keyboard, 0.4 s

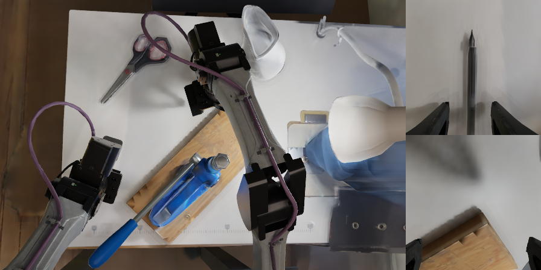R 171 939 224, 23 97 0, 93 -22 29, 89. L -97 983 48, 6 98 21, 96 0 -29, 35. Camera 1004, 13 98 14, 99 -14 0

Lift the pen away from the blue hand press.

L> a1 s2 x35
